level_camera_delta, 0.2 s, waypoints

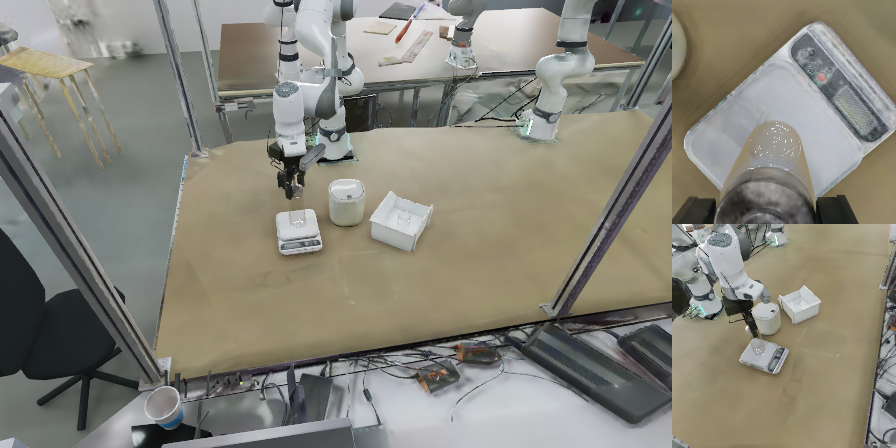R -136 856 1094, 0 100 0, -50 0 -87, 52. Camera 1051, 0 68 74, 100 0 0

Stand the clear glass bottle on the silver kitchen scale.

R500500500500499500465
